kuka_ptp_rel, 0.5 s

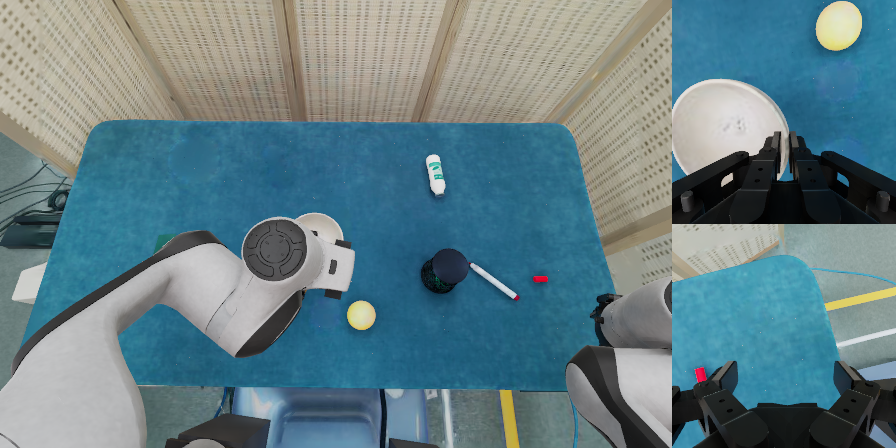R joints 21 -15 -51 -153 -45 141 58, 358 -482 162, -3 -27 -96, -99 11 -1, 85. L joints -22 -12 -1 -153 9 152 19, 422 83 187, 20 0 -98, -98 7 -20, 7. Camera 250 4 884, 36 5 -93, 13 -99 0

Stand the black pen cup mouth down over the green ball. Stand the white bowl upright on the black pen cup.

R: PTP_REL {A1 -0.73, A2 0.15, A3 0.72, A4 -0.06, A5 0.35, A6 0.16, A7 -0.27}
L: PTP_REL {A1 -3.11, A2 3.37, A3 -2.80, A4 5.10, A5 -1.86, A6 -1.58, A7 4.77}
L: GRIP(0.0)
